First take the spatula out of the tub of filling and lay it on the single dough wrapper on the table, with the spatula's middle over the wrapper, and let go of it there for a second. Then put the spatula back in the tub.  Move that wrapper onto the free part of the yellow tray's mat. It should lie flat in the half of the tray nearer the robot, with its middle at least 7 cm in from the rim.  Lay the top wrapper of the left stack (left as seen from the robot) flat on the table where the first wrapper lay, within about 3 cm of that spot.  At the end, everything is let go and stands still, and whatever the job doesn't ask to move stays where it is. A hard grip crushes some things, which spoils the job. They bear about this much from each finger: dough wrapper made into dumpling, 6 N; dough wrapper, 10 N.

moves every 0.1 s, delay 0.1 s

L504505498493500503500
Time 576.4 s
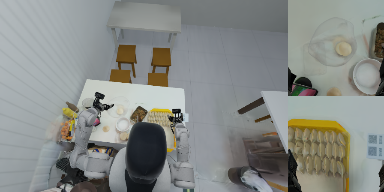C562 R576788356498558581600498504121e578782233 L428751370532557575592500461120e391760262

L507509497486500506500
L509507498485500508495e475463528
L509507498485500508495e475458528
L506510497485501509500
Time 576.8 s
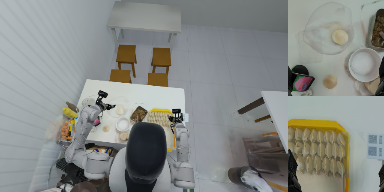C562 R576788356498558581600498504121e578782233 L431755369527573563593498462118e385751271

L508509497485501508500
L509508497485500507494e485447529
L505507498485500509494e489442528
L504508499485500509500
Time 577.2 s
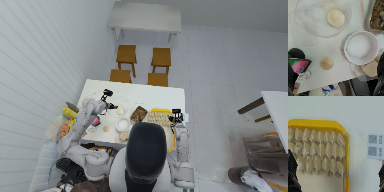C562 R576788356498558581600498504121e578782233 L435760367520588543592498461112e380733282

L505507499485499509500
L506506498485499509494e510449529
L504505499485500509494
L505505500485500509500
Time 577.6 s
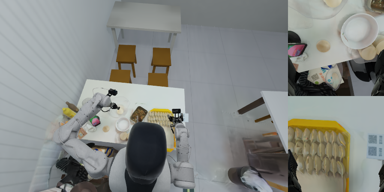C562 R576788356498558581600498504121e578782233 L439765364510597520592498462107e382714294

L505506499485500509500
L505506500488499508494
L506507499490498507494
L514515495496496503489
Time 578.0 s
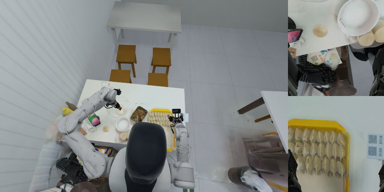C562 R576788356498558581600498504121e578782233 L442768363501600499593499463101e391700304

L520521493502494500492
L515517492502497499500e503495502
L516517490502497499489e505493503
L519518491504494500490
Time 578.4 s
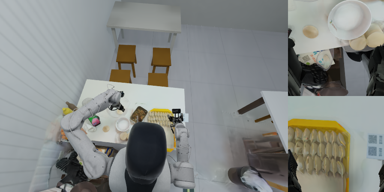C562 R576788356498558581600498504121e578782233 L449775361501600500595499469090e395699307

L524524487503494500494
L526525486502494499488
L526524486502494499489
L526524486503494499493
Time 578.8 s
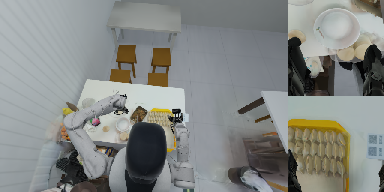C562 R576788356498558581600498504121e578782233 L459784357501600505598500480076e397701309

L516515490502497499500
L516515489501497499489
L521519491503494499489
L527525485503494500494e523493513
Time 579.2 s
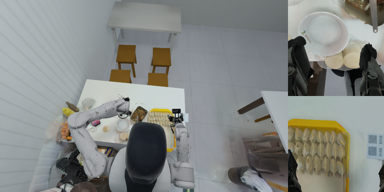C562 R576788356498558581600498504121e578782233 L466791354501599510599500488065e400705312

L527525485503494500489e533472516
L521523490505494502489
L519523491505494502493
L511514494503497502500
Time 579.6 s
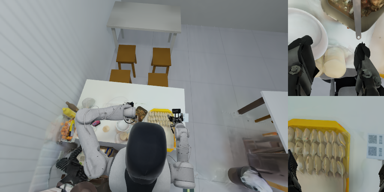C562 R576788356498558581600498504121e578782233 L478801349502599515600499498052e411701317

L510511494502498501487
L513513495502496500487e519501506
L514515492502497500492
L511512495502498501500
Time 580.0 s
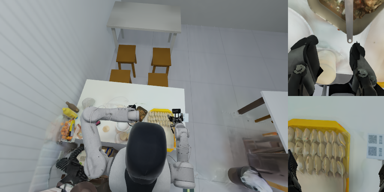C562 R576788356498558581600498504121e578782233 L483806347500598518600499503039e419701320

L509510494501498500500e515501504
L507505497e515494503
L503504499501499501500
L504504499
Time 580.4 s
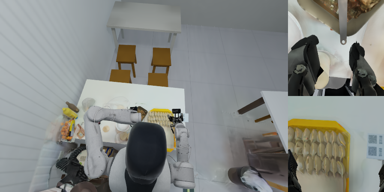C562 R576788356498558581600498504121e578782233 L487810345499598520600500506039e424702322

L505505498501499500500e514493502
L505504498501498500500e517489501
L503502501
L503503500
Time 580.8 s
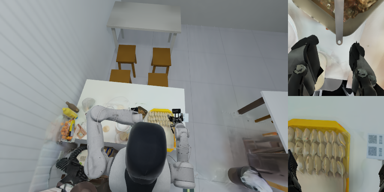C562 R576788356498558581600498504121e578782233 L489812344498598521600500508039e429699323

L503503499e514490500
L501502499e512489500
L498498503
hold
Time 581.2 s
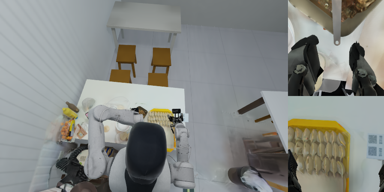C562 R576788356498558581600498504121e578782233 L490812343498598521600500508039e433698323

hold
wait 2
L501510497494500500500
L503518496489500499500
L502517498491500500500
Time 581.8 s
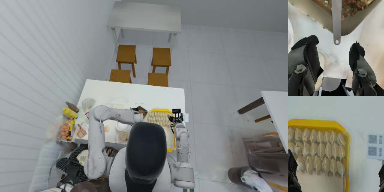C562 R576788356498558581600498504121e578782233 L490814343499599515600500508039e434698323

L501513499493500500500e519497500
L501512499494500500500e520495499
L498509503496500501500
L499508502497500500500
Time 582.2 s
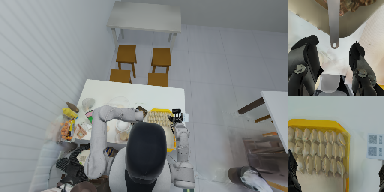C562 R576788356498558581600498504121e578782233 L491820342500600503600500508039e440699323

L501506500497500500500
L501506499e510499499
L500507500e510499499
L499506501
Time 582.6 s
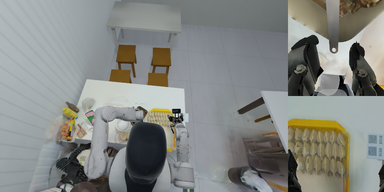C562 R576788356498558581600498504121e578782233 L491823341500600500600500508039e442700323

L500505501
L500504500
L500502500
L500501500501500500462
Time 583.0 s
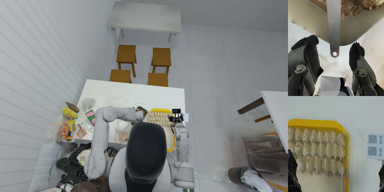C562 R576788356498558581600498504121e578782233 L491824341500600500600500508039e443700323

L500501500501500500462
L501501499500500500476
L501500500500500500489
L500500499500500500489
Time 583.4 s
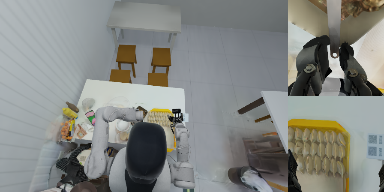C562 R576788356498558581600498504121e578782233 L491824342500600501600500508012e443700323

L500500499500500500489
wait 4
L500489499506502500490
L500479498512503500490
L499472497516503500490
L496472496517504500490
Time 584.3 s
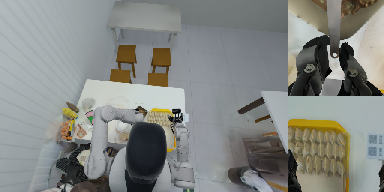C562 R576788356498558581600498504121e578782233 L490819341499599513600500506012e441696323

L486478494512506500490e491475494
L478483495507506500490e488475493
L467490498504506501490
L464496498502506500490
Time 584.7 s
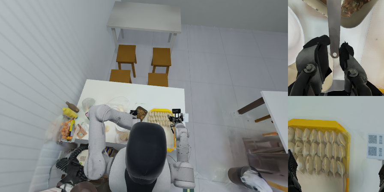C562 R576788356498558581600498504121e578782233 L484811339501596528600500498012e436687321

L461500497501506500490
L476500499501503501490
L476500499501502501490
L471499499501505500490
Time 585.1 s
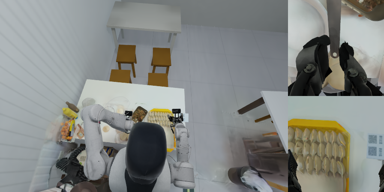C562 R576788356498558581600498504121e578782233 L472811337504595530599500489012e427683318

L461500497501505500490e469494491
L475500499501503500490e477498494
L475501497500503500490
L470500499501506500490
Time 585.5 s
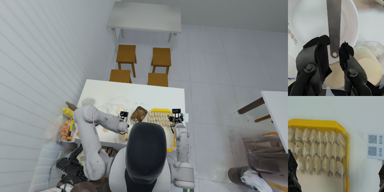C562 R576788356498558581600498504121e578782233 L461811336505595531599500483012e419681315

L460500497501505501490
L474499499
L475500498500502500490e482497491
L470500499501505499490e478496488
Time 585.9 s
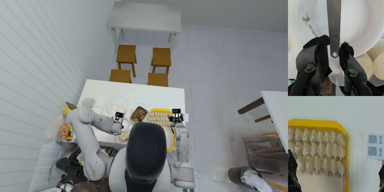C562 R576788356498558581600498504121e578782233 L449811334508595531597500476012e414678312

L461501497501505500490
L474500499
L474500499501502501490
L469499498501505500490
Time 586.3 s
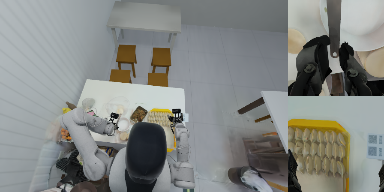C562 R576788356498558581600498504121e578782233 L438812333510594531595500470012e407677308

L461500497501505500490
L473500500e487498490
L474503501501503501490e486501492
L469506500501506500490
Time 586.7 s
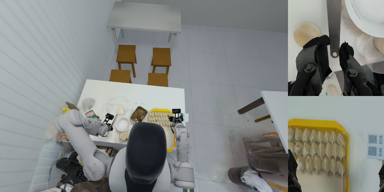C562 R576788356498558581600498504121e578782233 L427812331513594531593500463012e403675304

L461508498501505500490
L474505500
L481510500
L484514500
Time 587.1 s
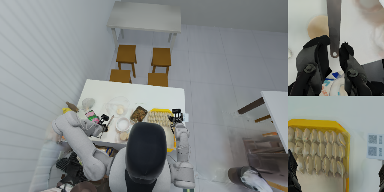C562 R576788356498558581600498504121e578782233 L416815331515594532590500457012e399677303

L482515498
L485512499
L488510500
L491507500
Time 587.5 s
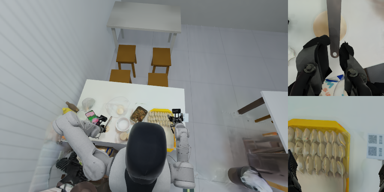C562 R576788356498558581600498504121e578782233 L410820330515594532590500457012e397681303

L494506500
L495506500
L496506501
L496505501
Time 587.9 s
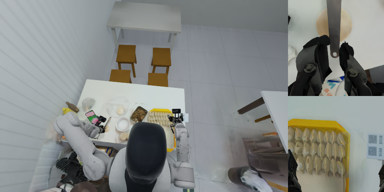C562 R576788356498558581600498504121e578782233 L408823329515594531591500458012e396684304

L496505501
L496505501
L497504501
L499501501
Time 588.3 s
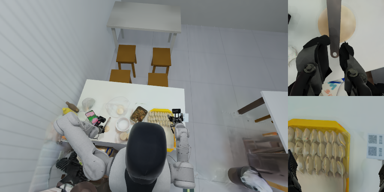C562 R576788356498558581600498504121e578782233 L406825329515594531591500458012e396686304

hold
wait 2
L498507495
L495515489
L493519483
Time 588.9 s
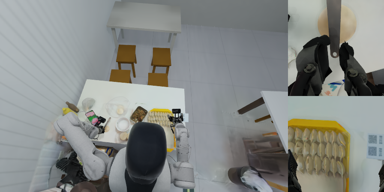C562 R576788356498558581600498504121e578782233 L406827328515593532590500457012e395688304

L494517485
L495514487
L496510492
L497508494
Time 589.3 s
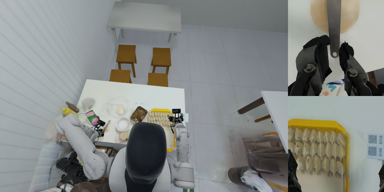C562 R576788356498558581600498504121e578782233 L404833323515594532590500457012e393694305

L498508496
L498508495
L498505497
L498505499
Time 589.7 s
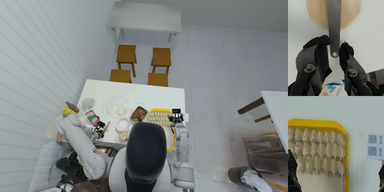C562 R576788356498558581600498504121e578782233 L404836321515594532590500457012e392697305

L499506500
L499504499
L499504499
L499505500
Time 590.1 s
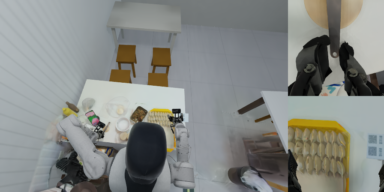C562 R576788356498558581600498504121e578782233 L403838320515594532590500457012e392699305

L499504500
L499502501
hold
L500500500500501501515
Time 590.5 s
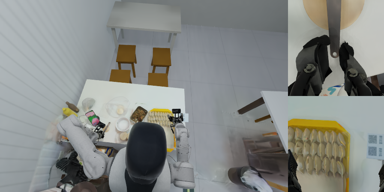C562 R576788356498558581600498504121e578782233 L403839320515594532590500457012e392700305

L500500500500501501515
L500500500500500500512e497500497
Le496500497
hold
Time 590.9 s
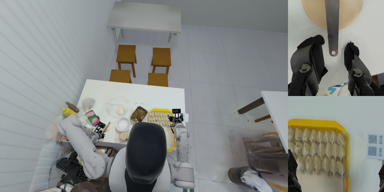C562 R576788356498558581600498504121e578782233 L403839320515594531590500457025e391700305

hold
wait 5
L500501500
hold
hold
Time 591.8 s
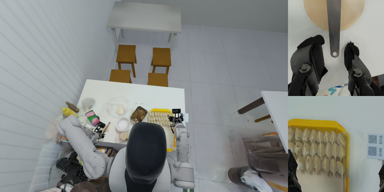C562 R576788356498558581600498504121e578782233 L403839321515594532590500457025e391700304

hold
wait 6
L500500500500500500475
L500500500500500500475
L500500500500500500487
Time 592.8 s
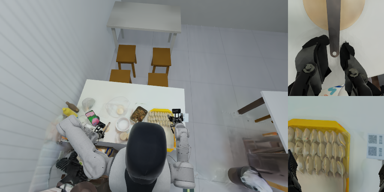C562 R576788356498558581600498504121e578782233 L403839320515594532590500457011e391700304

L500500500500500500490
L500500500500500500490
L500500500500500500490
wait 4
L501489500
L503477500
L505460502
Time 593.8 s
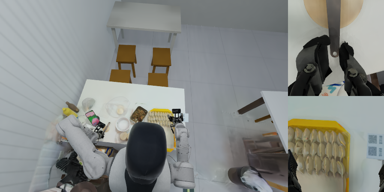C562 R576788356498558581600498504121e578782233 L403836320515594531590500457011e392696304

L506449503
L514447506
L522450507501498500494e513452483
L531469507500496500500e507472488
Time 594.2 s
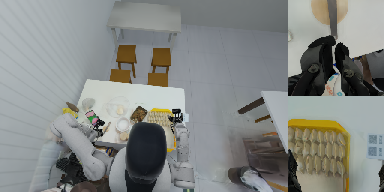C562 R576788356498558581600498504121e578782233 L407818321514594531591500458000e395680300

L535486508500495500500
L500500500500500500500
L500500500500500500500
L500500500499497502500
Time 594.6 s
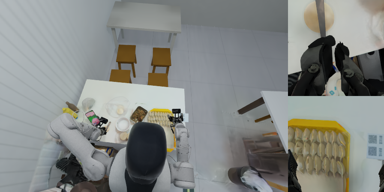C562 R576788356498558581600498504121e578782233 L414812323513594532592501461000e396674298

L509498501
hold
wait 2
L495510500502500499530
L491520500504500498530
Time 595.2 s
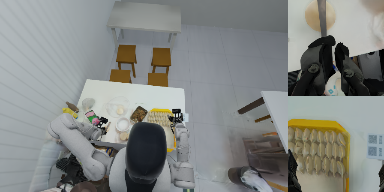C562 R576788356498558581600498504121e578782233 L415813323512594532593501462004e396675298

L488525498503499498532
L489523499503499498515
L491519500503500498507
L492516499
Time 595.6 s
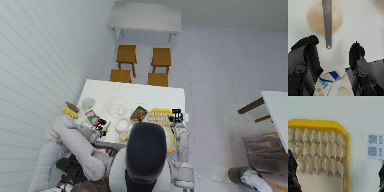C562 R576788356498558581600498504121e578782233 L411821323515592537593501462039e391684299

L494513500501500499500
L497507500
L498506500501500499500
L498506501
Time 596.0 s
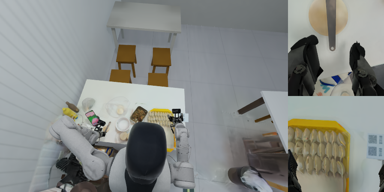C562 R576788356498558581600498504121e578782233 L409826323516591539593500462040e389689299

L497506500501500500500
L498506500502500499500
L498506500
L497506500
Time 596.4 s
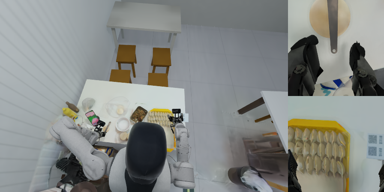C562 R576788356498558581600498504121e578782233 L408828323516590541592500462040e388692299

L499504501
hold
hold
hold
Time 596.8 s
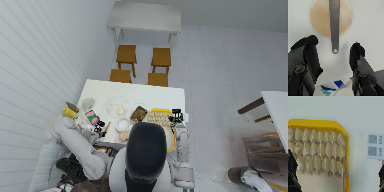C562 R576788356498558581600498504121e578782233 L407829323517590541593500462040e388693299

hold
L499507497498500501488
L498514495495500502488
L497514495494500503493
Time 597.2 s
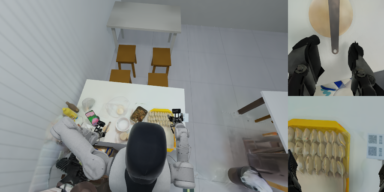C562 R576788356498558581600498504121e578782233 L407831323516591539593500462033e388694300

L499511497496500502500
L500509498497500501500
L499508498497501501500
L499505499
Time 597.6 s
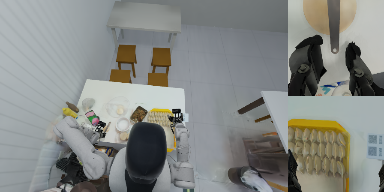C562 R576788356498558581600498504121e578782233 L406836321514593533593500462029e389697302

L500504499
L500505499
L500504500
L500504500
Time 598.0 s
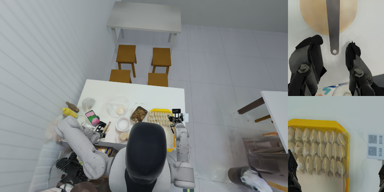C562 R576788356498558581600498504121e578782233 L406838321514594532592500461029e390699303

L500505500
L500504500
hold
hold
